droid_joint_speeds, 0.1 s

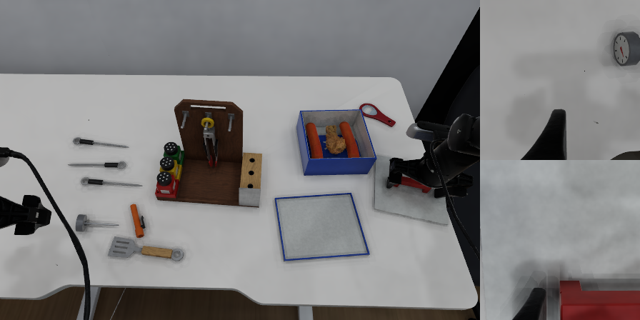R joints -11 123 -58 3 20 0, 361 -378 24, 15 -4 -99, -23 -97 0, 92. L joints 17 68 -24 -10 30 26, 216 348 158, 34 -1 -94, -1 -100 1, 80. Camera 9 -10 634, 56 1 -83, 2 -100 0

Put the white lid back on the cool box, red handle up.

[-0.02, -0.01, 0.02, 0.01, -0.01, -0.03, 0.06, 0.00, 0.00, 0.00, 0.00, 0.00, 0.00, 0.20]
